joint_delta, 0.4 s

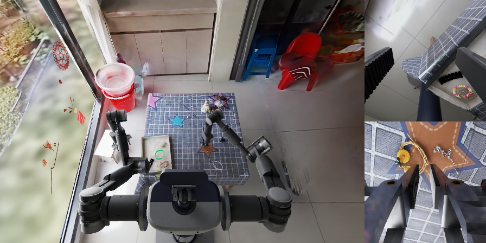R joints -36 83 43 -68 42 104 113, 521 -152 47, 0 1 -100, -95 -31 -1, 15. L joints -129 -106 88 -103 22 145 -32, 446 413 159, -9 -1 -100, 66 -75 -5, 74. Camera -157 -2 1401, 55 1 -84, 0 -100 -1

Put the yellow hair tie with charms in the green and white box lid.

R494500498506497491497502 L500500500500500500500499
